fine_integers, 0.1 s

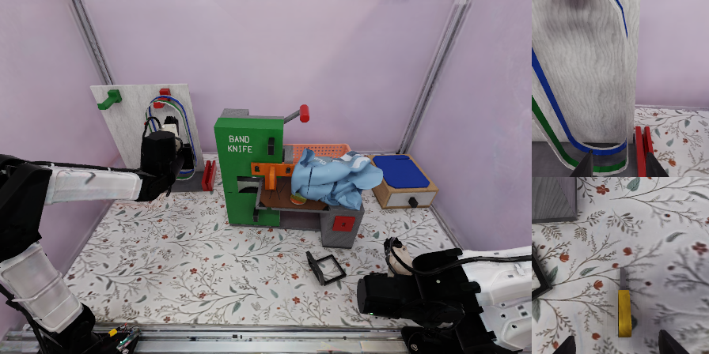R 118 -270 65, 59 -9 -80, -12 -99 2, 61. L 482 272 219, 98 7 -20, 7 -100 -3, 42. Camera -174 6 647, 77 1 -64, 0 -100 -1
11804,-27007,6521,29230,-1699,9608,6062,48237,27207,21880,-23832,-582,-19462,4162

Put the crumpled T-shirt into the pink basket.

13637,-25661,10354,28960,-1382,11479,9412,50926,26467,22212,-24009,-386,-19809,4038
